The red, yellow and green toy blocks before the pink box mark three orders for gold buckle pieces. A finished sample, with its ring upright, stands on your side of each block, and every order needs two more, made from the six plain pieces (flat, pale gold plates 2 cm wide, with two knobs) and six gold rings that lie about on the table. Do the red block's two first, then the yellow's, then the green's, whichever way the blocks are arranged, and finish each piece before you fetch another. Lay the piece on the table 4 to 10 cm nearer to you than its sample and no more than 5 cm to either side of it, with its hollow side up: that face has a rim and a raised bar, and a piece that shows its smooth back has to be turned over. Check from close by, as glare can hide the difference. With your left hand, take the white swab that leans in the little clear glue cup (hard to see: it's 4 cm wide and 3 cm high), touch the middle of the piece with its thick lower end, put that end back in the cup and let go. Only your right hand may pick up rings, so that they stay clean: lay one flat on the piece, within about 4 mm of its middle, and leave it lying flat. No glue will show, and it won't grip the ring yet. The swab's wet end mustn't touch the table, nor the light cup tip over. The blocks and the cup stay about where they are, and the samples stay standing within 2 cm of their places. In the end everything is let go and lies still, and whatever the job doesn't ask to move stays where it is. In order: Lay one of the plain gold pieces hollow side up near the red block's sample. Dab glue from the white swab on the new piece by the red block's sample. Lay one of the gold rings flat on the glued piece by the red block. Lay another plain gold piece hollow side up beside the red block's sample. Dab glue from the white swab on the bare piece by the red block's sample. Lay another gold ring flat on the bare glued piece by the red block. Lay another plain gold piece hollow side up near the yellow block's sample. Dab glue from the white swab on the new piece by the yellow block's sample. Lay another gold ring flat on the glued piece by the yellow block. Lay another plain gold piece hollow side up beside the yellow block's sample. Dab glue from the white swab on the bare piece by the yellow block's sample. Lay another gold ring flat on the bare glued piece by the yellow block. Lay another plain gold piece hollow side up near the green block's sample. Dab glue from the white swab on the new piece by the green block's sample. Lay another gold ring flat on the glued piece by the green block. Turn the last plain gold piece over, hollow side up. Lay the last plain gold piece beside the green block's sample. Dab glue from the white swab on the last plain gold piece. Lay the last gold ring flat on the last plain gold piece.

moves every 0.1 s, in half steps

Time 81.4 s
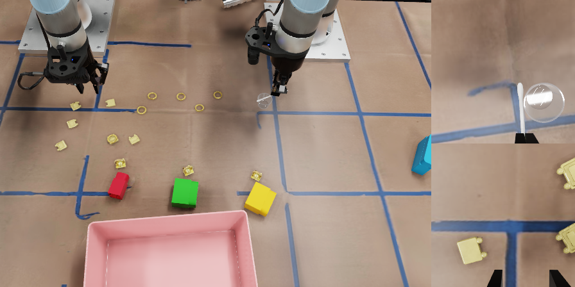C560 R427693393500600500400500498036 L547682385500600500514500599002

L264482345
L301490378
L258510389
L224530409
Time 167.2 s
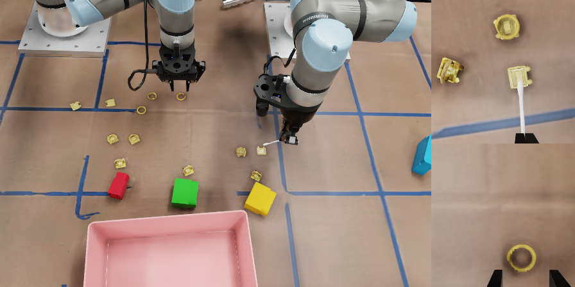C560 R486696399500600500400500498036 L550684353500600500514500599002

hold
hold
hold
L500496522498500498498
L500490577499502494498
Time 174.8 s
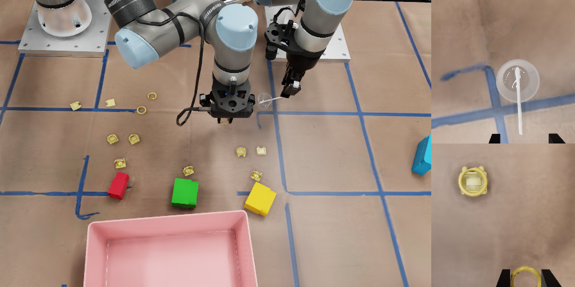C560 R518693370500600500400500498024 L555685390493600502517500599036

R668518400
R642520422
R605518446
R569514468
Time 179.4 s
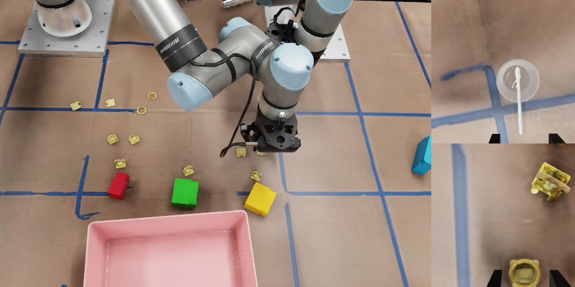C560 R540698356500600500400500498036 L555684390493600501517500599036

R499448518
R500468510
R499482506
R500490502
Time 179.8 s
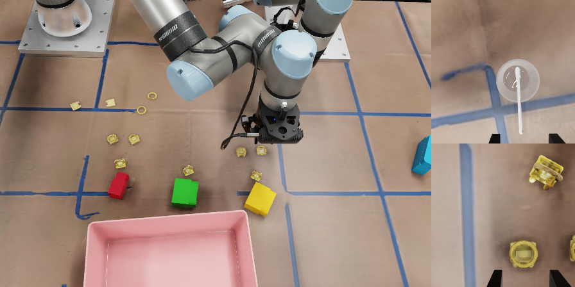C560 R540694358500600500400500498036 L555684390493600501517500599036

R500492502
R500494500
hold
hold
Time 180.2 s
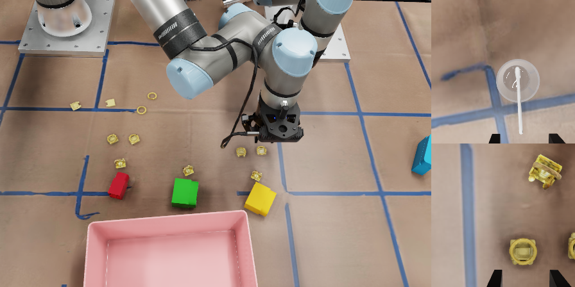C560 R540693358500600500400500498036 L555684390493600501517500599036

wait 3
R489500494500502500500
R457494482500508500500
R407488463500518500500
R347480448500530500500
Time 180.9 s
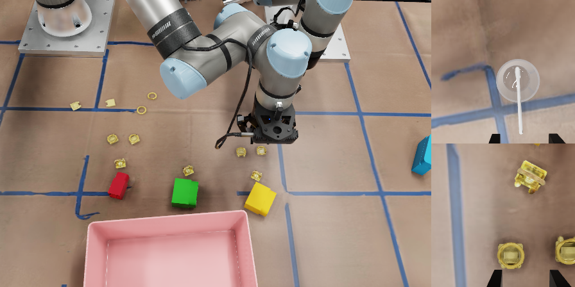C560 R535692356500600500400500501036 L555684390493600501517500599036

R285474439500540500500
R228472441500552500500
R276478457500542500500
R244480476500550500500
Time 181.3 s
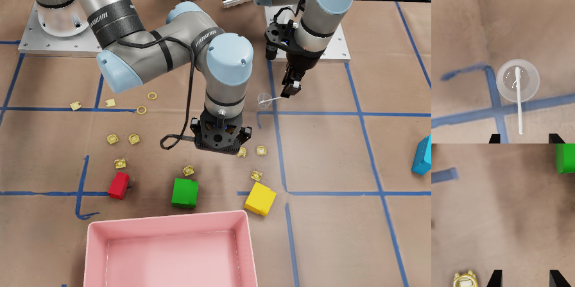C560 R508689349500600500402500519036 L555684390493600501517500599036

R218486500500556500500
R271490507500546500500
R242496532500554500500
R228502564500560500500
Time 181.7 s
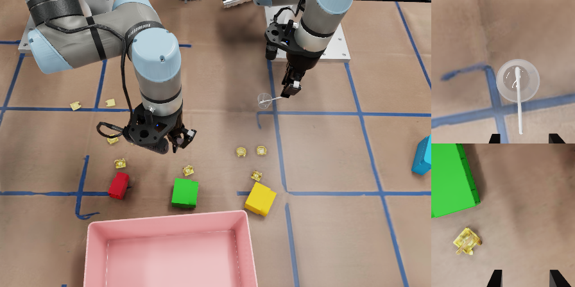C560 R481687348500600500407500537036 L555684390493600501517500599036

R282504558500548500500
R271512588500554500500
R274522613500558500500
R324520598500546500500
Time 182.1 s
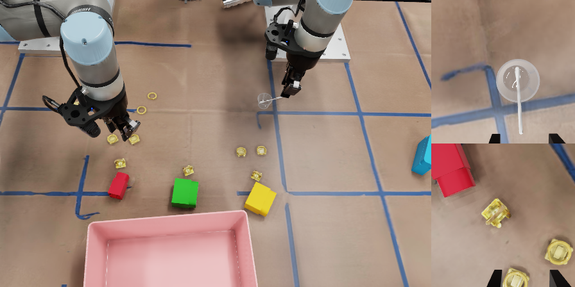C560 R449688358500600500419500559036 L555684390493600501517500599036

R326528619500550500500
R342536632500552500500
R352542644500554500500
R372546644500552500500
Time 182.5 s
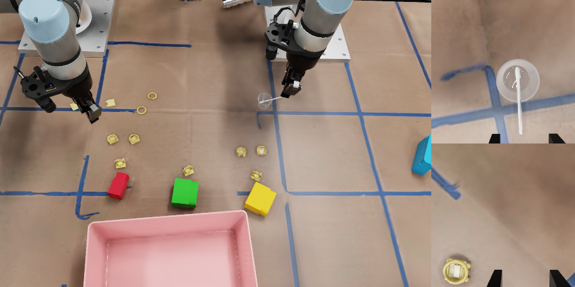C560 R431691371500600500432500573036 L555684390493600501517500599036

R400544628500544500500
R431536599500534500500
R458524565500522500500
R479516539500512500500
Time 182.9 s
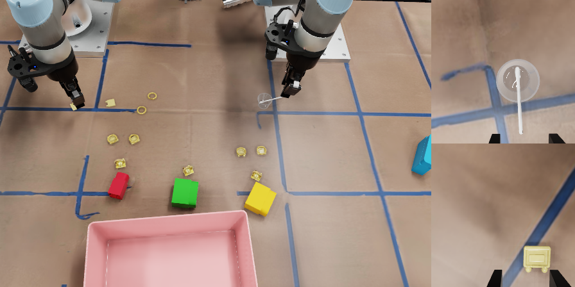C560 R419695386500600500446500584036 L555684390493600501517500599036

R490508521500506500500
R496506509
R497504506
R499502504
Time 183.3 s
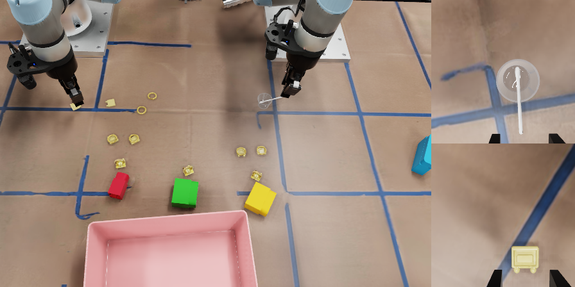C560 R418696388500600500447500585036 L555684390493600501517500599036

hold
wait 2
R496508497
R493514495
R491520492
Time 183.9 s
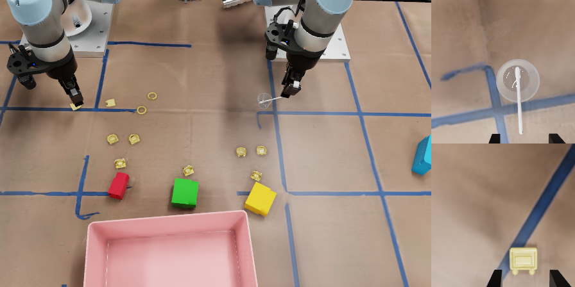C560 R418697388500600500448500585036 L555684390493600501517500599036

R489524492
R489524494
R489524494
R491522494
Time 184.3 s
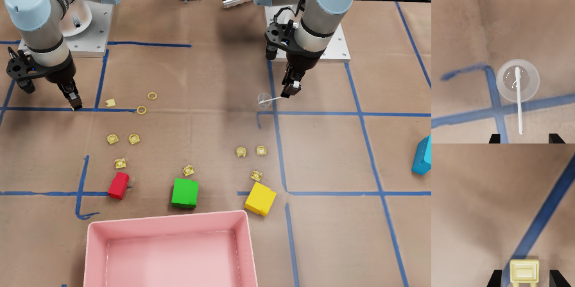C560 R416700387500600500448500585036 L555684390493600501517500599036

R493518495
R494512497
R498508498
R498504500500498500494
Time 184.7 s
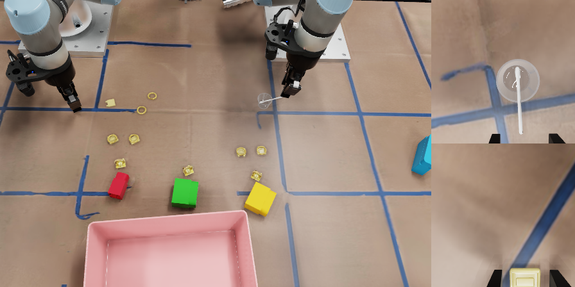C560 R415701386500600500448500585036 L555684390493600501517500599036

R500502500500498500494
R500502500500498500494
hold
hold
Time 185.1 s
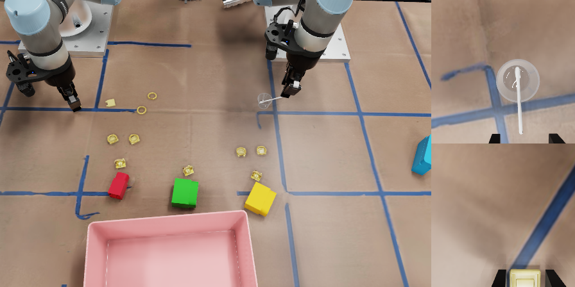C560 R415702386500600500447500585030 L555684390493600501517500599036

hold
hold
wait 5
R500498500500500500482
R500498500500500500482
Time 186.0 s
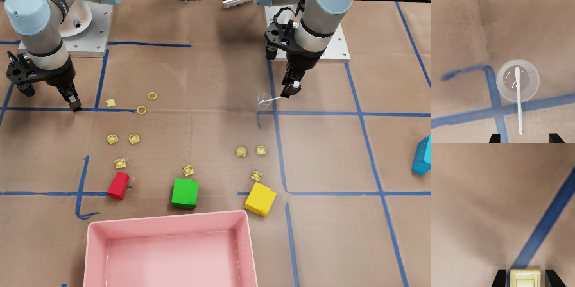C560 R415702386500600500447500585030 L555684390493600501517500599036

R500498500500500500482
hold
R500500500500500500492
R500500498500500500491
R500500498500500500491
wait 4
R500480502
R500460502
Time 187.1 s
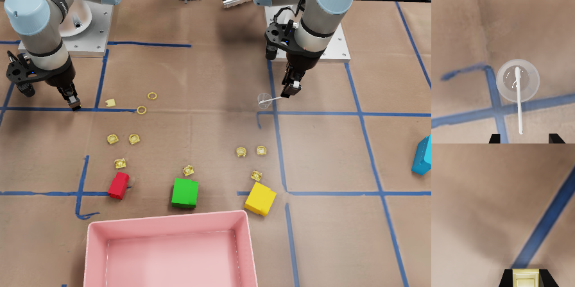C560 R415701386500600500447500585021 L555684390493600501517500599036

R500462500
R500468500
R500480500
R500490500
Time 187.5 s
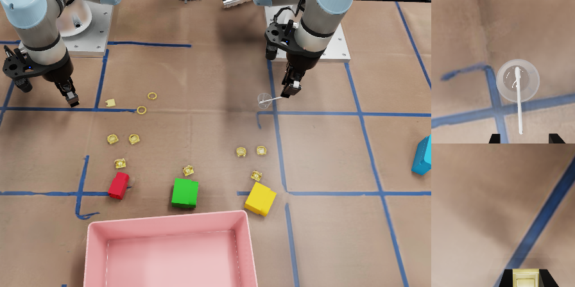C560 R416697386500600500447500585021 L555684390493600501517500599036

R500494500
hold
hold
R508496489500494500490
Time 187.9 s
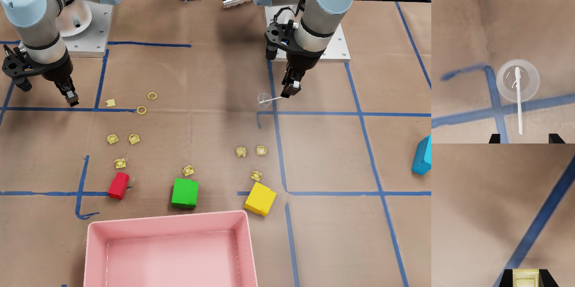C560 R416697386500600500447500585021 L555684390493600501517500599036

R534490459500476500490
R576484416500450500490
R634480376502420500490
R702484348502394500490
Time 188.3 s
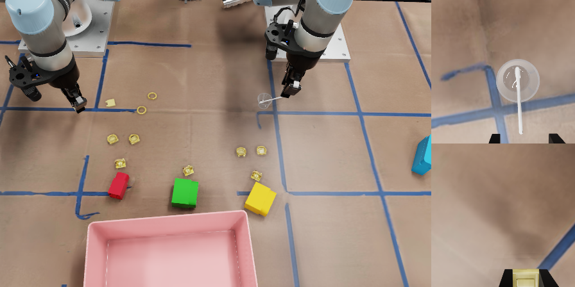C560 R421695380500600500436500577021 L555684390493600501517500599036

R677492376502412500490
R729504381500400500490
R768518400500396500490
R722518429500416500490
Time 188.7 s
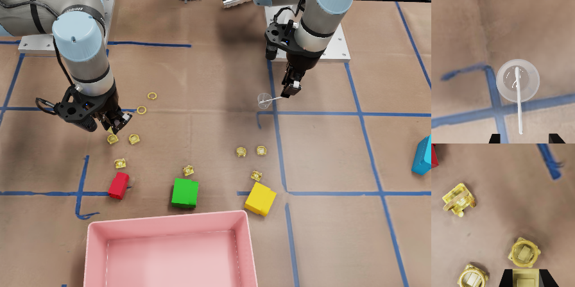C560 R449694362500600500408500540021 L555684390493600501517500599036

R745528447500412500490
R737534472500420500490
R704534486500432500490
R647528494500452500490
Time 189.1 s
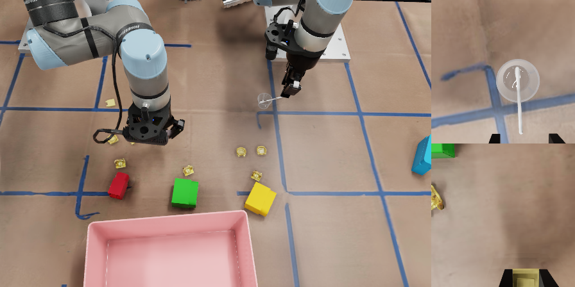C560 R474696357500600500401500511021 L555684390493600501517500599036

R591520500502470500490
R549514501502484500490
R524510502502492500490
R510508502
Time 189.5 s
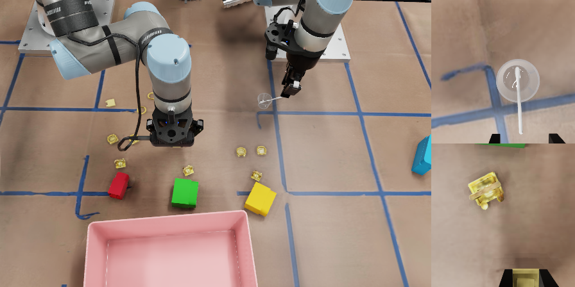C560 R485698357500600500400500498021 L555684390493600501517500599036

R504506501
R502504500
hold
hold
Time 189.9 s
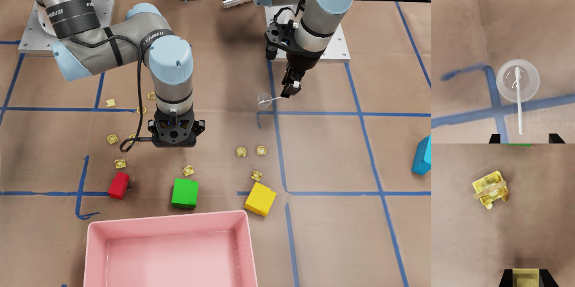C560 R486699357500600501400500497021 L555684390493600501517500599036

hold
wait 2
R498504500 L498512500499500496490
R498506500 L494522501499502494490
R498510500 L489534502497502491490
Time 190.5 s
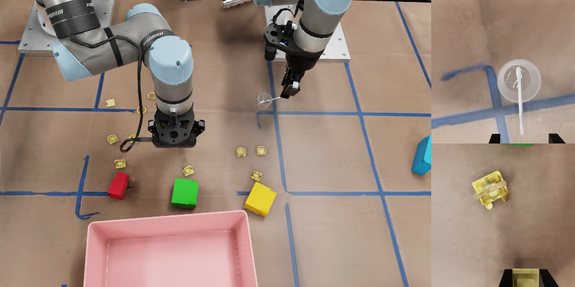C560 R486699357500600501400500497021 L555685390493600501517500599036

R498514500 L487538502498502489490
R498514502 L487540502498502489495
R498514502 L487538502500502490500
R500512502 L489534502499502492500
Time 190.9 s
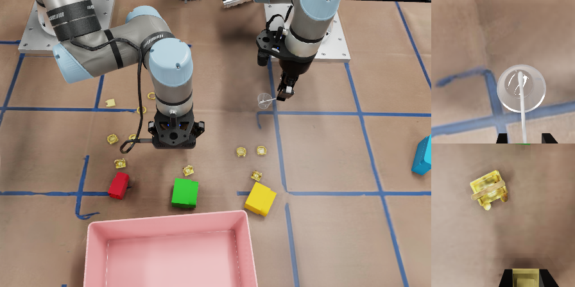C560 R486700357500600500400500498021 L553690390498600500518500598026

R500508500 L491526503499502494492
R500506500 L495518503499502496492
R500504500 L498510502500500498492
L500506502
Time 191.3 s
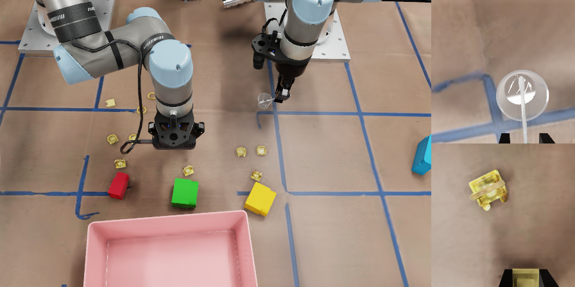C560 R486701357500600500400500498021 L553692390500600500519500598020

hold
hold
hold
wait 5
R500500500500500500515 L500500500500500500482
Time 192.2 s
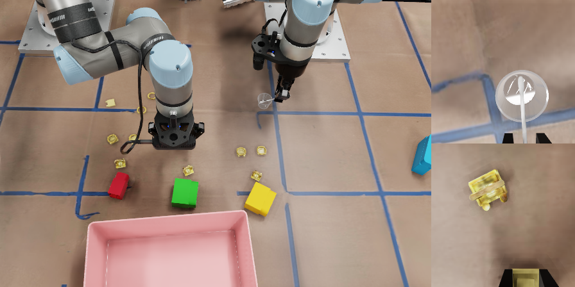C560 R486701357500600500400500498021 L553693391500600500518500598018

R500500500500500500515 L500500500500500500482
R500500500500500500515 L500500500500500500482
R500500500500500500515
R500500500500500500512 L500498500500500500490
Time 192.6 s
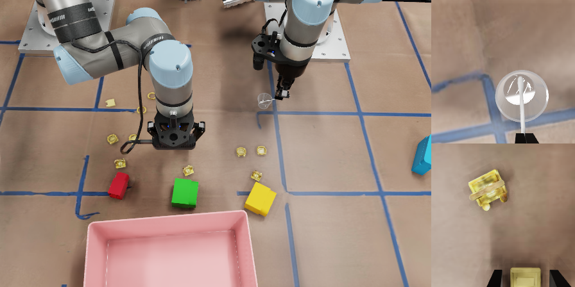C560 R486701357500600500400500498036 L553693391500600500518500598002

hold
hold
hold
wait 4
R500476500 L498466498
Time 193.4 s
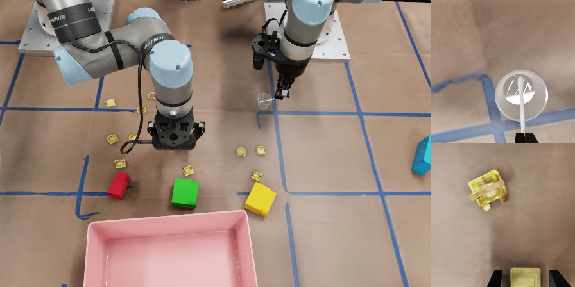C560 R486701357500600500400500498036 L553692391500600500518500598002

R500452500 L500432500
R500452500 L500436500
R500458498 L500448502
R500472498 L500468502
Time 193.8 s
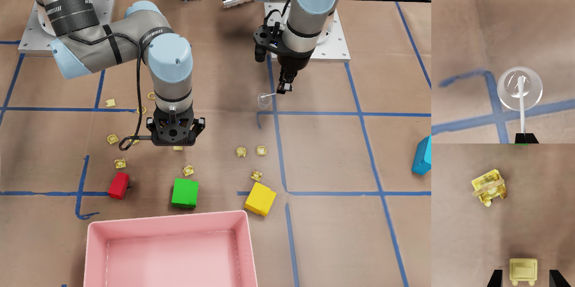C560 R486697357500600501400500498036 L553686390500600500518500598002

R500484498 L500484502
R500490498 L500494500
R500492498
R500494498
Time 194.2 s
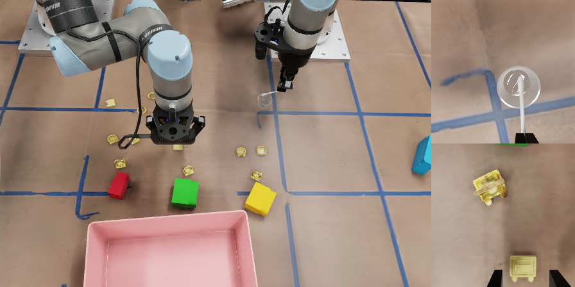C560 R486696357500600501400500498036 L553684391500600500518500598002

R500496498
hold
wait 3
R487498514
R452490550
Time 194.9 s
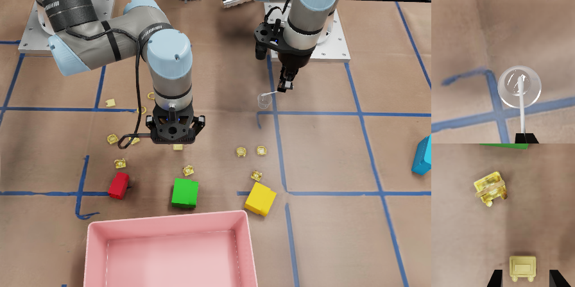C560 R485695357500600500400500498036 L553684390500600500518500598002

R404484603
R362482656
R338490696
R371496664
